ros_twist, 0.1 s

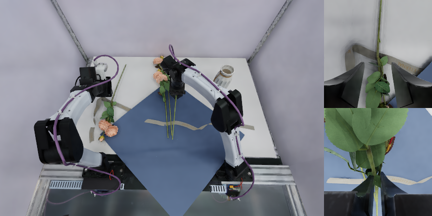R 367 -44 114, 30 -5 -95, -9 -100 2, 9. L 386 332 122, 70 -4 -71, -5 -100 1, 44. Camera -114 15 842, 49 2 -87, 3 -100 -1

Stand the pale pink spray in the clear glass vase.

right_twist: {linear: {x: 0.000, y: 0.000, z: 0.000}, angular: {x: 0.00, y: 0.00, z: 0.00}}
right_gripper: {position: 0.000}
left_twist: {linear: {x: 0.000, y: 0.000, z: 0.000}, angular: {x: 0.00, y: 0.00, z: 0.00}}
left_gripper: {position: 0.045}
